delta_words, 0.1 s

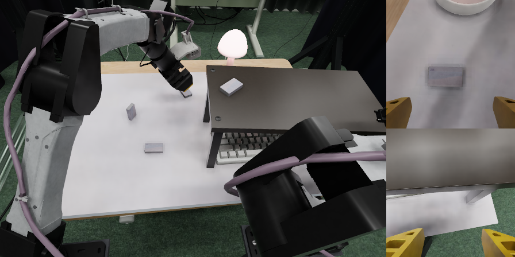R 379 381 243, 10 77 63, 100 -8 -6, 50. L -11 479 561, 44 86 25, 54 -3 -84, 71. Camera 558, 5 79 61, 100 -6 0

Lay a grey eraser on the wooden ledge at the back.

R right 40 down 34 away 16 tipaway 19 ccw 4 tipleft 2 close 1 L left 8 down 3 away 3 tipaway 1 cw 1 tipleft 2 open 1
